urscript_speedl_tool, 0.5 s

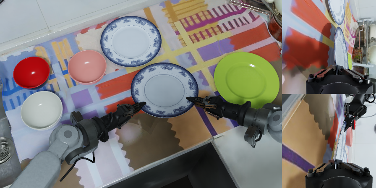R 157 953 430, -83 35 44, -31 -94 16, 6. L 9 950 411, 74 36 58, 28 -93 22, 6. Camera 1004, 0 90 43, 100 0 0

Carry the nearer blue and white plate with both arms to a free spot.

speedl(in_tool([0.092, 0.016, 0.023, 0.00, 0.00, 0.00]), a=5) # right
rq_move(255) # right
speedl(in_tool([-0.013, -0.026, -0.091, 0.00, 0.00, 0.00]), a=5) # left
rq_move(255) # left
